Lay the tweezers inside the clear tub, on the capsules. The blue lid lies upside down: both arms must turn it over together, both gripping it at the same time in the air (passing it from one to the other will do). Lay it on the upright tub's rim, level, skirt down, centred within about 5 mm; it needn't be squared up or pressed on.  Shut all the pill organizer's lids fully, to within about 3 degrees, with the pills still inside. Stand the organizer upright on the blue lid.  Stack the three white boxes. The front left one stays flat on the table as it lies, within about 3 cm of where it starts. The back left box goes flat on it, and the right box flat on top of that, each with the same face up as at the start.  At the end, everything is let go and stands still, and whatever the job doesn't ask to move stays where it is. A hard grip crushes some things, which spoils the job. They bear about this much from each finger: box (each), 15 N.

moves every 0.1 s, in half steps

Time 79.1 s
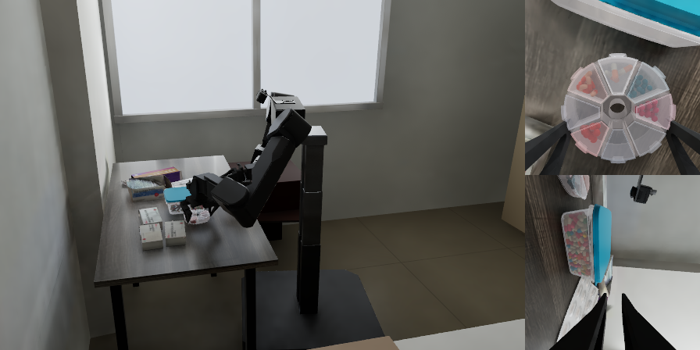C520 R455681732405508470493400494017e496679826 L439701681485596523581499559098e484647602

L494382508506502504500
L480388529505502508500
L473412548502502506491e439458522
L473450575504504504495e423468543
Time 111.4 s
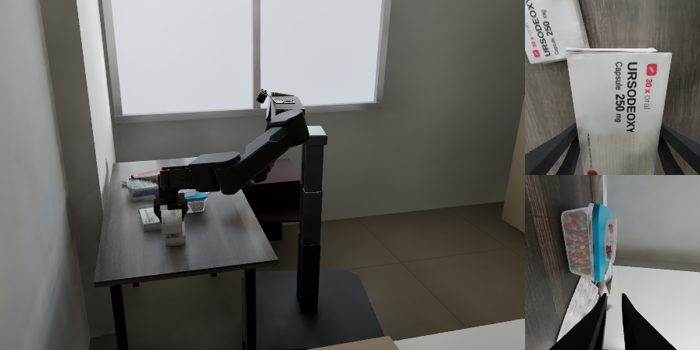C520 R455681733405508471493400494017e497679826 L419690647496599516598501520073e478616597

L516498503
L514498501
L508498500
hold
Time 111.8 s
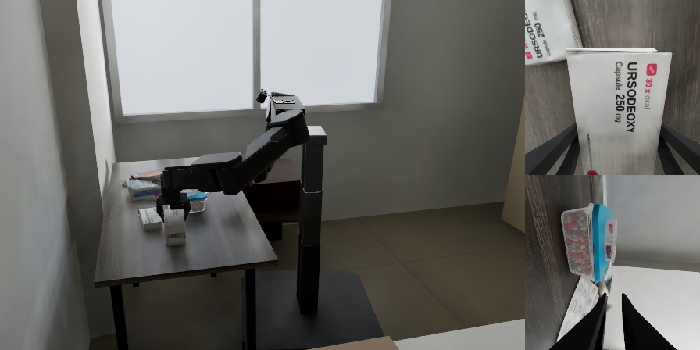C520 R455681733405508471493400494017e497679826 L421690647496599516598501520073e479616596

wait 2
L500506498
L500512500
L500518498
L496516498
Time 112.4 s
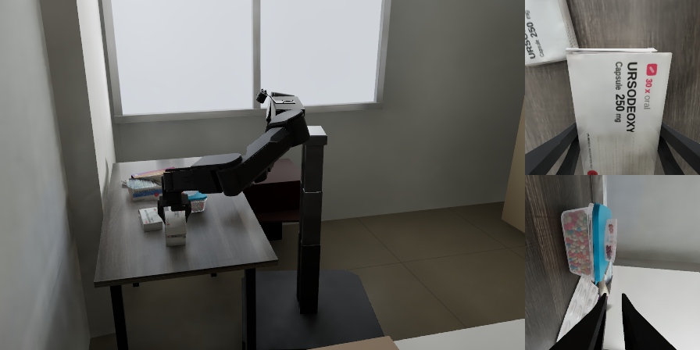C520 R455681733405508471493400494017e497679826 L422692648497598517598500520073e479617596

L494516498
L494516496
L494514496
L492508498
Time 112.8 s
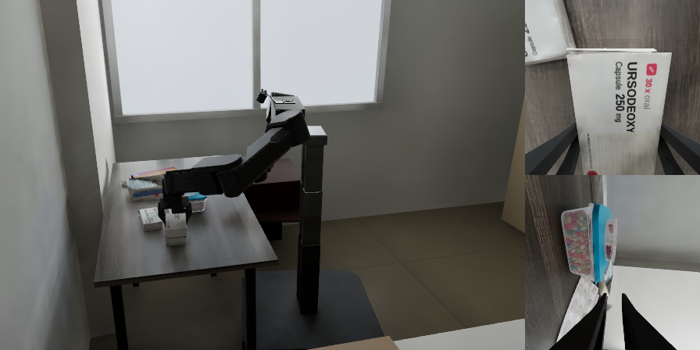C520 R455681733405508471493400494017e497679826 L423694647497598518598500521073e479618596

L492506498
L494506498
L494506498
L494506498
L496504500
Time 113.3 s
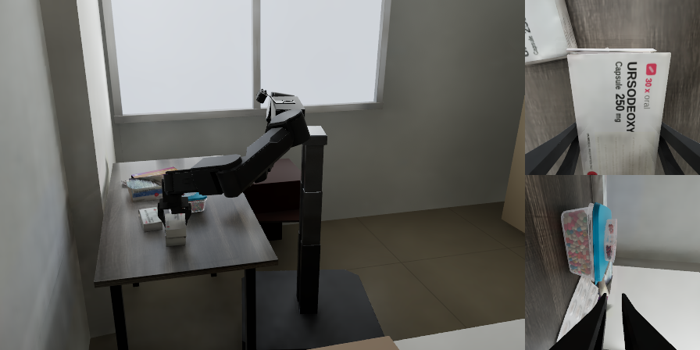C520 R455681733405508471493400494017e497679826 L422694647496598517598500521073e479618596

L496504500
L498504498
L500504498
hold
hold
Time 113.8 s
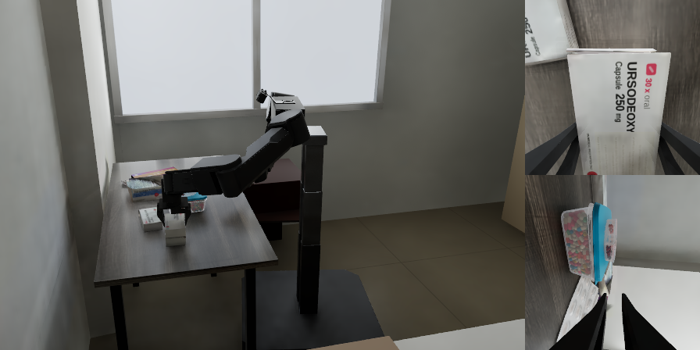C520 R455681733405508471493400494017e497679826 L422694647496598517598500520073e478618596

L500502500498498500522
L500502498498498500522
L502498502502502500513
L500496502
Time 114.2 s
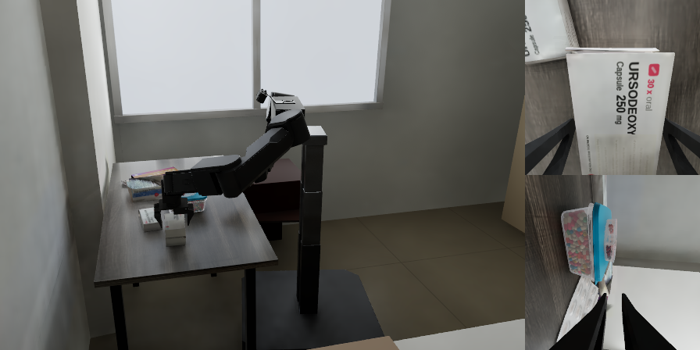C520 R455681733405508471493400494017e497679826 L421695647496599517598500521093e478618596

hold
hold
L500474500
L500450500
L481434521502496502500
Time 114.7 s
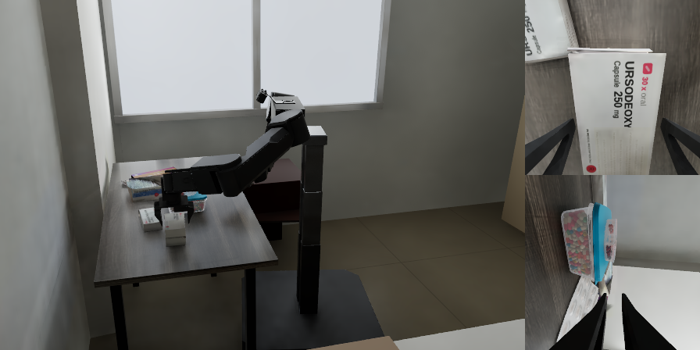C520 R455681733405508471493400494017e497679826 L422693647497599516598499522093e478617596

L462426534502494504500
L451452551502496504500
L442476563502496504500
L449490557502494500500
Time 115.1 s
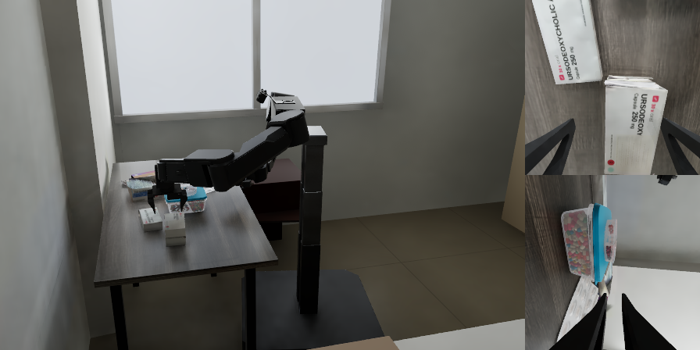C520 R455681732405508470493400494017e497679826 L413684656495599516596500527093e471615601

L447490547502492500500
L443492547502492502500
L445494547502492502500
L449496545502494500500
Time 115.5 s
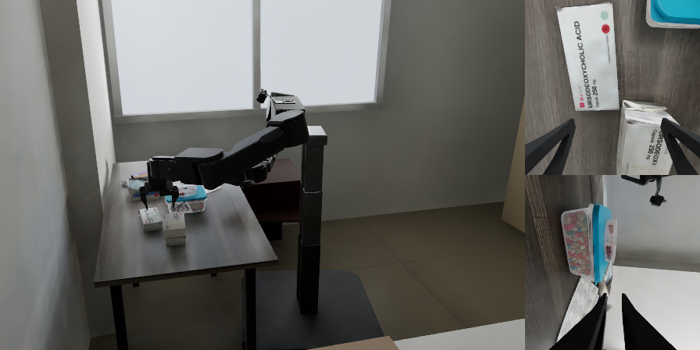C520 R455681732405508470493400494017e497679826 L405685665494599516595501531093e463617609

L454496537502494500500
L458496532500494502500
L466494526500494502500
L477492519
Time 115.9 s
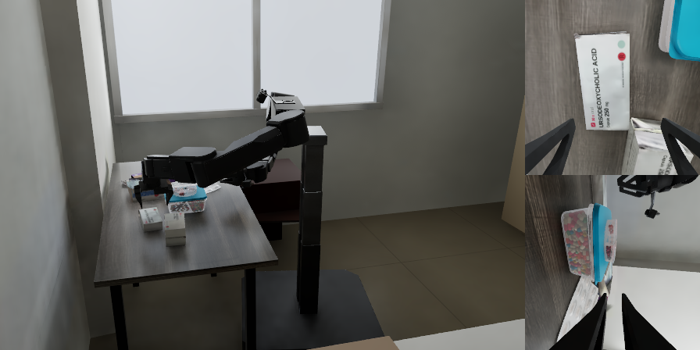C520 R455681732405508470493400494017e497679826 L397686672494599516594501534093e457618616

L479492515
L479492513
L479492513502498500500
L483492513
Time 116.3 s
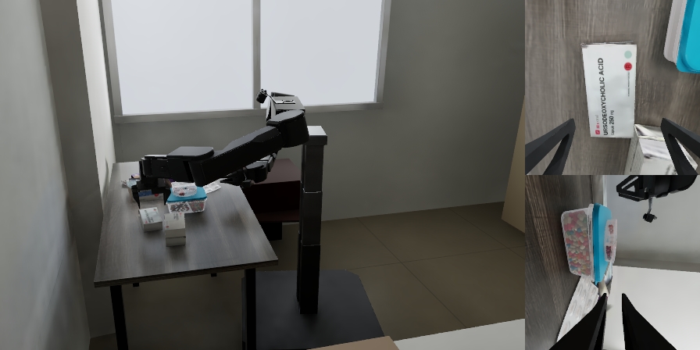C520 R455681732405508470493400494017e497679826 L395687674494599515593500536093e454618619

L483490511502496502500
L483490513
L485492513e487484517
L487490509e489484513
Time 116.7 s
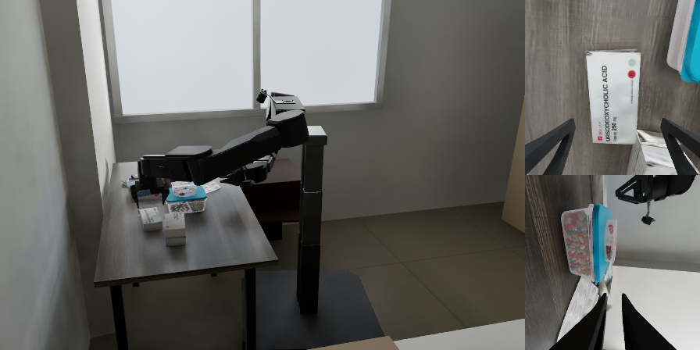C520 R455681732405508470493400494017e497679826 L393687676493599516593501536093e453618621

L494488504
L494488502
L496490502
L496490504
L496490504
L496492502
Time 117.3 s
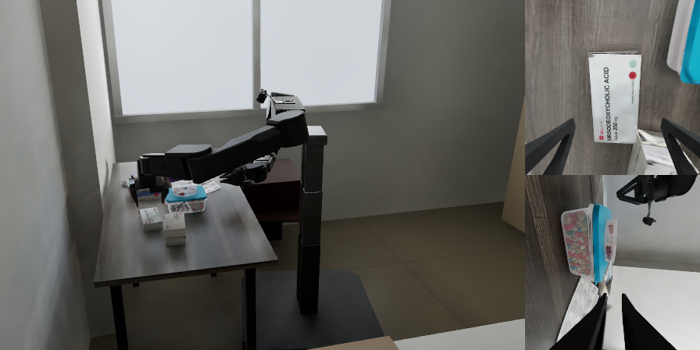C520 R455681732405508470493400494017e497679826 L392686676493599516593501537093e452617622

L498496502
hold
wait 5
L496520502
L492542506500502500500
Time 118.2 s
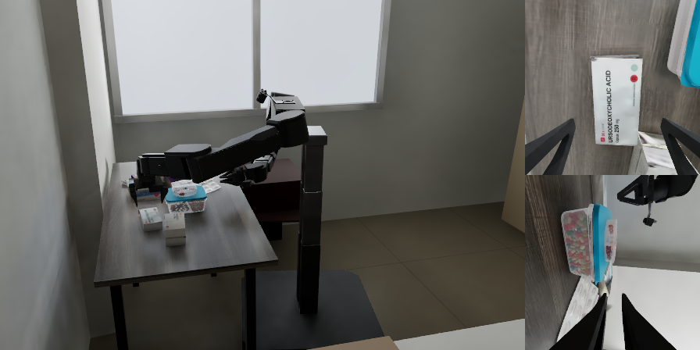C520 R455681732405508470493400494017e497679826 L391686677492598517593501537093e452617622

L496558502
L504564494
L511554489496500496500
L509544490
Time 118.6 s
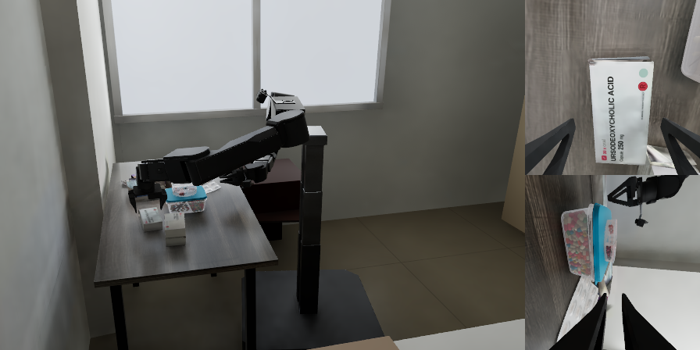C520 R455681732405508470493400494017e497679826 L390693677492598517593502536093e451620625

L504538496
L508540496
L510534495
L508530492
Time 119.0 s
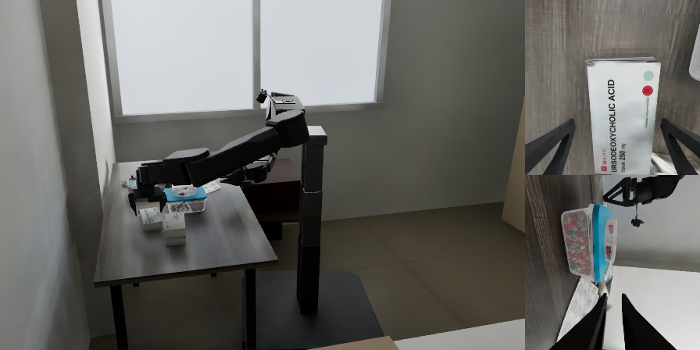C520 R455681732405508470493400494017e497679826 L389697678492598517593502536093e450622626

L508530494
L510536495
L510536495
L508534494
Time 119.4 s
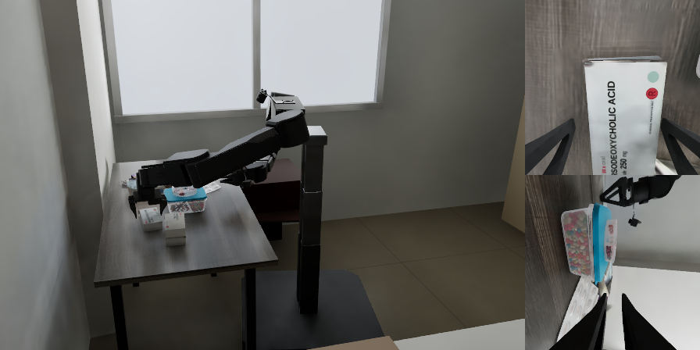C520 R455681732405508470493400494017e497679826 L389699677492598517593502536093e450623627

L508526494
L510522497
L510520497
L510520497
L510520497
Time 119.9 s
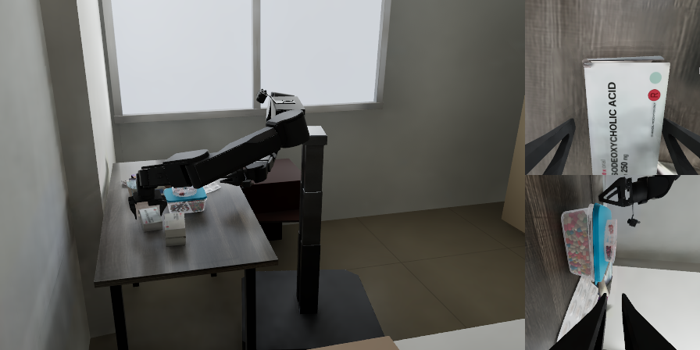C520 R455681732405508470493400494017e497679826 L389700677492598517593502537093e450623627

L510520497
L508514496
L502506498
hold
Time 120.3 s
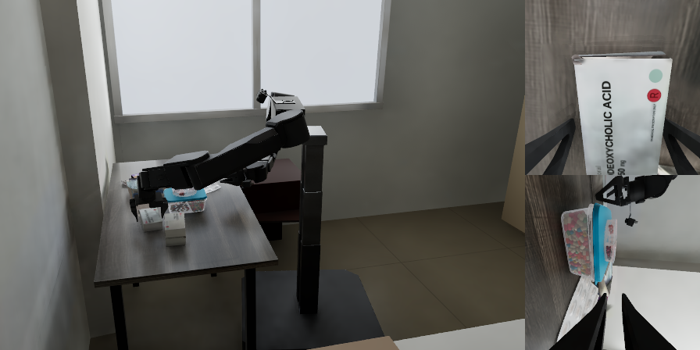C520 R455681732405508470493400494017e497679826 L390702677493598516593501536093e450624627

hold
L500502498500500498495
L500502498500500500495
L500500500500500500495
L502500502500500500495
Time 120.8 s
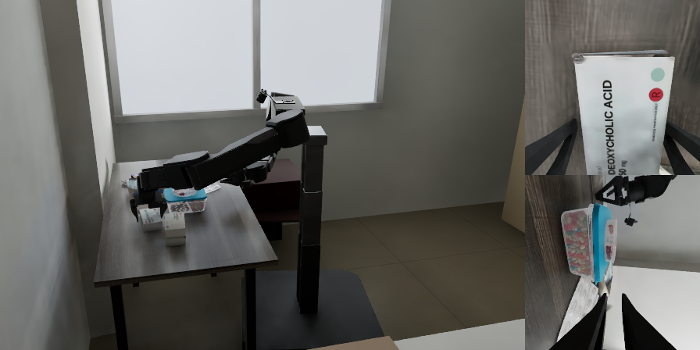C520 R455681732405508470493400494017e497679826 L390703677493598516593501536088e450624627

L502500500500500500495
L502500500500500500495
L500500500500500500495
L502500500500500500495
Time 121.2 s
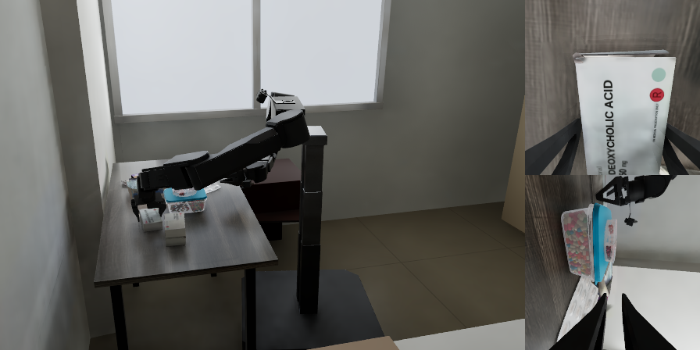C520 R455681732405508470493400494017e497679826 L390703677493598516593501536078e450625627

L500500498500500500495
L500500500500500500495
L500500500500500500495
L500500500500500500495
